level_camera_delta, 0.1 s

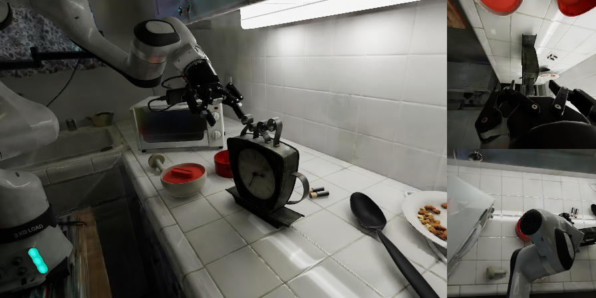R 0 168 610, 43 70 -57, 79 1 62, 88. Camera 381, -3 37 93, 100 8 0

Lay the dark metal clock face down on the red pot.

R521538475502500500499
